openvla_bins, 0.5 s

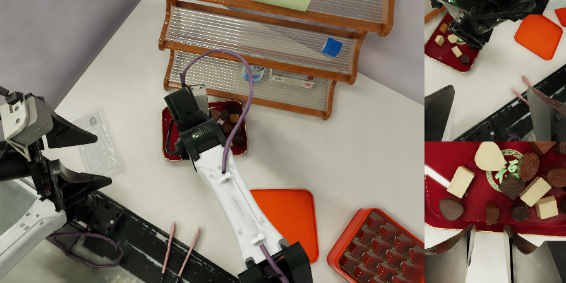R -37 5 720, -7 -13 99, 99 -16 5, 32. L -193 28 452, 84 -19 51, 46 76 -46, 86. Camera 761, 0 -27 -96

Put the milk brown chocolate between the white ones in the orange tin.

128 132 143 128 128 128 93 128 128 128 128 128 128 255
